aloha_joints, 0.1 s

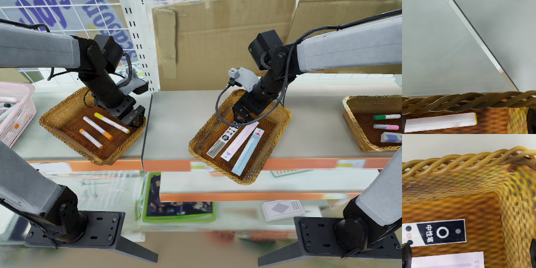R joints 27 103 65 -32 -7 -23, 339 -113 54, 25 26 -93, 78 -63 3, 98. L joints -9 95 58 -44 4 24, 305 245 52, 14 -10 -99, -56 -83 0, 98. Camera -88 1 533, 57 4 -82, 3 -100 -2
[-0.165, 1.659, 1.014, -0.775, 0.070, 0.425, 1.00, 0.474, 1.797, 1.129, -0.552, -0.121, -0.402, 1.00]

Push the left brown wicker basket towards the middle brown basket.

[-0.275, 1.745, 1.122, -0.774, 0.037, 0.188, 1.00, 0.386, 1.820, 1.156, -0.545, -0.137, -0.342, 1.00]
